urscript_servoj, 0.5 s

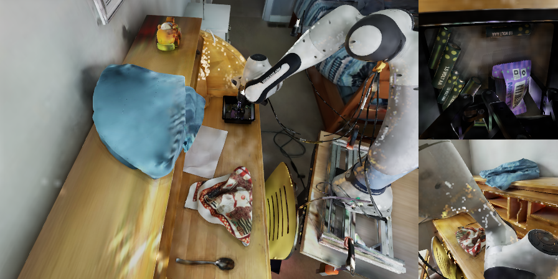R joints -42 35 18 -118 -5 156 -39, 553 -227 16, 10 9 -99, -28 96 6, 40. Camera 407 527 887, 22 -52 -83, -92 -39 0
servoj([-0.7385, 0.6120, 0.3074, -2.0644, -0.0866, 2.7198, -0.6827])
rq_move(132)

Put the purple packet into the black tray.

servoj([-0.7439, 0.6028, 0.3142, -2.0676, -0.0833, 2.7232, -0.7161])
rq_move(86)
